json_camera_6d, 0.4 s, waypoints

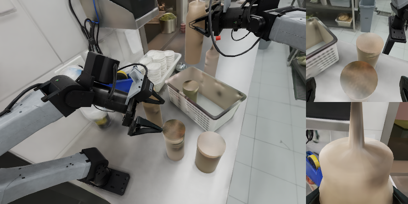R 153 -286 498, -81 -26 53, 53 -71 46, 62. L 16 33 400, 93 31 19, -11 73 -67, 97. Camera 549, -15 -69 -71
{"right": {"position": [0.153, -0.286, 0.498], "rotation": [-0.257, -0.656, -0.710, 0.534, -0.709, 0.461], "gripper": 0.062}, "left": {"position": [0.016, 0.033, 0.400], "rotation": [0.342, -0.607, -0.718, -0.108, 0.733, -0.671], "gripper": 0.097}}

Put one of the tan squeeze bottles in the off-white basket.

{"right": {"position": [0.156, -0.267, 0.528], "rotation": [-0.268, -0.698, -0.664, 0.527, -0.683, 0.505], "gripper": 0.022}, "left": {"position": [0.013, 0.051, 0.415], "rotation": [0.345, -0.641, -0.686, -0.043, 0.720, -0.693], "gripper": 0.098}}
